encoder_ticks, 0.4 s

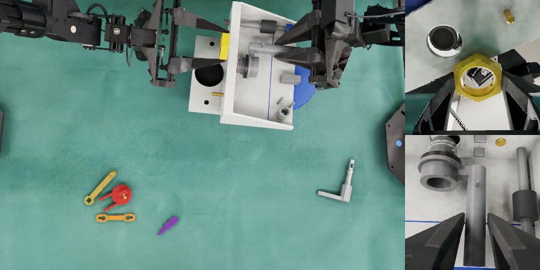R joints -39 -15 55 85 26 -107, 146 -140 134, 6 79 -61, 100 -8 0, 17. L joints 28 18 37 38 -61 -175, 133 -30 174, -8 -100 -1, 90 -7 43, 42. Camera -143 22 801, 20 -4 -98, 2 -100 4
1607,1878,2672,3014,2347,828,17,2364,2255,2468,2481,1356,51,42

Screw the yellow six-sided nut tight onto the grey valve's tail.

1625,1898,2648,3024,2334,831,0,2364,2255,2468,2481,1356,51,0
